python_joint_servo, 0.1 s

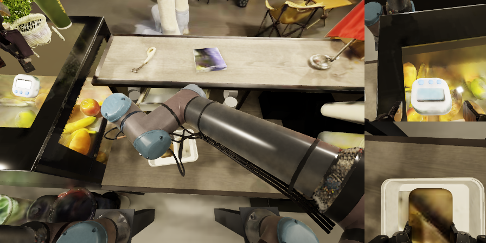R joints 133 -75 101 -105 -104 39, 330 92 134, 3 -30 -95, -10 95 -31, 53. L joints 93 -79 60 -51 -84 15, 447 488 432, -34 7 -94, 21 98 0, 88. Camera 109 21 747, 46 -1 -89, -1 -100 0
right.servo_j([2.317, -1.307, 1.759, -1.830, -1.814, 0.674])
right.gripper.move(0.053)
left.servo_j([1.631, -1.377, 1.044, -0.887, -1.474, 0.261])
left.gripper.move(0.088)

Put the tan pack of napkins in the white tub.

right.servo_j([2.314, -1.282, 1.799, -1.895, -1.813, 0.671])
right.gripper.move(0.013)
